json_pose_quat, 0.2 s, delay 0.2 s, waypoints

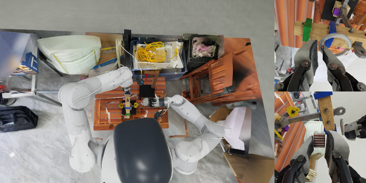R 336 -38 219, -7 100 -5, 23 7 97, 18. L 415 87 274, 0 0 -100, -95 -32 0, 6. Camera 73 3 1325, 30 1 -95, 4 -100 0
{"right": {"position": [0.336, -0.038, 0.219], "rotation": [0.107, -0.060, -0.722, -0.680], "gripper": 0.018}, "left": {"position": [0.415, 0.087, 0.274], "rotation": [0.002, -0.812, 0.583, 0.000], "gripper": 0.006}}

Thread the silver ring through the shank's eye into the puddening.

{"right": {"position": [0.335, -0.027, 0.220], "rotation": [0.102, -0.002, -0.716, -0.690], "gripper": 0.001}, "left": {"position": [0.415, 0.086, 0.274], "rotation": [0.001, -0.812, 0.584, -0.001], "gripper": 0.000}}
